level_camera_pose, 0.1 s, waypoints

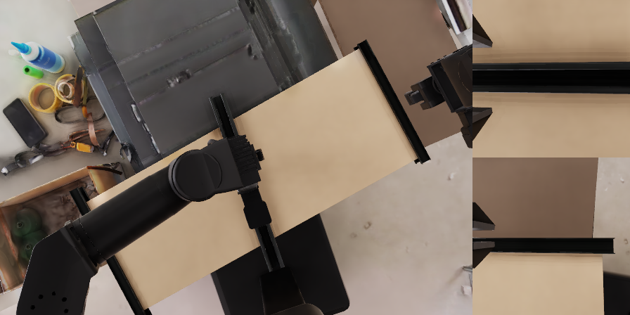R 381 805 131, 2 100 1, -88 2 -47, 13. L -8 835 -16, 0 100 0, -94 0 -33, 65. Camera 910, -2 100 -1, 100 2 0
R595701283502600501412502453013 L498709246500600500406500467065

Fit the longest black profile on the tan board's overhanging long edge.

R595701283502600502412502453014 L498713246500600500406500467068
